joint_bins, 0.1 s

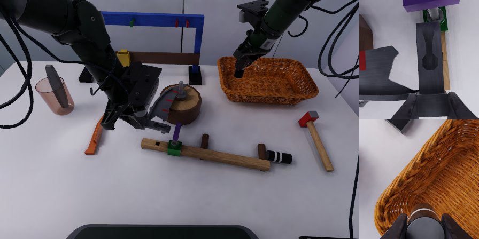R joints 7 117 -90 13 52 -39, 458 -206 135, 24 21 -95, 64 -77 -1, 26. L joints -28 107 -65 -23 47 89, 278 61 94, -6 -33 -94, -97 24 -2, 24. Camera -19 -18 439, 65 -3 -76, 0 -100 3

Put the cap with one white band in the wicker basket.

124 130 126 129 128 124 0 128 128 128 128 128 128 0
